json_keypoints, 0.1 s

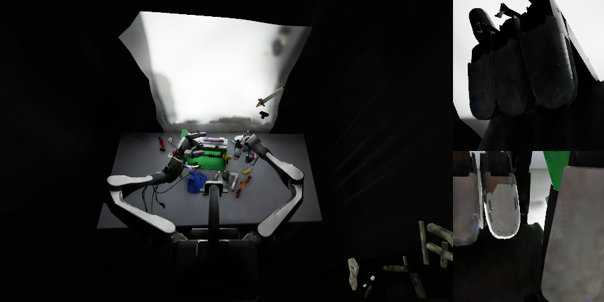R 503 -113 92, -31 67 -67, -88 7 48, 29, tips 39 102 69, 43 46 74, 26 76 4, 40 74 -8, 53 73 -26. L 454 62 308, 7 -63 78, 99 -4 -12, 89, tips 30 -132 73, 32 -18 78, 20 -73 12, 33 -72 -2, 47 -71 -16. Camera -172 -18 1301, 51 -3 -86, -1 -100 2
{"right": {"points": [540.0, -193.2, 173.0, 524.4, -114.5, 80.5, 481.1, -110.9, 104.0], "thumb": [39.2, 102.0, 69.0], "index": [42.7, 46.4, 74.1], "middle": [26.0, 75.7, 4.2], "ring": [39.7, 73.7, -8.3], "little": [53.0, 73.2, -26.0]}, "left": {"points": [445.7, 137.6, 214.5, 507.6, 60.2, 301.3, 399.6, 64.6, 314.0], "thumb": [30.4, -132.5, 73.1], "index": [31.6, -17.8, 77.7], "middle": [19.9, -72.7, 11.9], "ring": [33.3, -71.8, -2.0], "little": [47.3, -71.2, -15.5]}}

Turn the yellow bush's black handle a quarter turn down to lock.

{"right": {"points": [555.6, -198.4, 153.7, 533.3, -118.2, 63.0, 488.6, -113.3, 95.1], "thumb": [39.2, 101.7, 68.9], "index": [42.7, 46.7, 74.1]}, "left": {"points": [445.7, 137.5, 214.3, 510.2, 60.1, 300.8, 397.1, 64.5, 314.1], "thumb": [30.5, -132.4, 73.1]}}
